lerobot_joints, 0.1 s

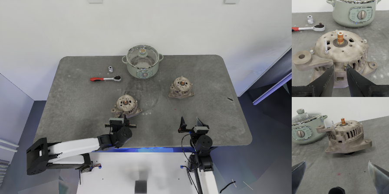R joints 5 0 6 -14 -3 14, 233 -275 155, 98 13 -17, 8 -97 -25, 88. L joints -67 69 32 -2 -58 -35, 248 102 157, 93 -5 -37, -4 -100 1, 16. Camera -107 -16 979, 50 -1 -86, 0 -100 1
{"right_j1.pos": 5.0, "right_j2.pos": 0.4, "right_j3.pos": 6.1, "right_j4.pos": -13.5, "right_j5.pos": -2.8, "right_j6.pos": 13.5, "right_grip.pos": 100, "left_j1.pos": -67.2, "left_j2.pos": 68.9, "left_j3.pos": 32.2, "left_j4.pos": -2.4, "left_j5.pos": -57.8, "left_j6.pos": -34.5, "left_grip.pos": 19}

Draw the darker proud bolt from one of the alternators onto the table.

{"right_j1.pos": 5.0, "right_j2.pos": 0.4, "right_j3.pos": 6.1, "right_j4.pos": -13.5, "right_j5.pos": -2.8, "right_j6.pos": 13.5, "right_grip.pos": 100, "left_j1.pos": -66.8, "left_j2.pos": 71.6, "left_j3.pos": 33.6, "left_j4.pos": -0.8, "left_j5.pos": -57.6, "left_j6.pos": -33.8, "left_grip.pos": 18}
